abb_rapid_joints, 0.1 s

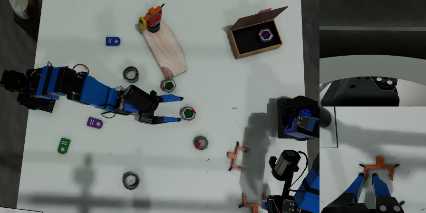R joints -76 15 20 49 -69, -213 -270 52, -11 2 -99, -14 99 3, 16. L joints -3 48 18 -56 93, -17 -29 48, -7 -98 -16, 100 -7 -1, 45. Camera -118 1 722, 16 2 -99, 12 -99 0
T_ROB_R: MoveAbsJ [-76.0,14.7,20.2,49.3,-68.9], vmax, fine, tool0;
T_ROB_R: g_MoveTo 15.9;
T_ROB_L: MoveAbsJ [-3.2,47.8,17.6,-56.4,93.2], vmax, fine, tool0;
T_ROB_L: g_MoveTo 45.5;

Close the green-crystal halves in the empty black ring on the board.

T_ROB_R: MoveAbsJ [-76.0,1.8,33.1,41.1,-68.9], vmax, fine, tool0;
T_ROB_R: g_MoveTo 16.6;
T_ROB_L: MoveAbsJ [-4.9,40.7,26.9,-54.6,88.0], vmax, fine, tool0;
T_ROB_L: g_MoveTo 46.5;
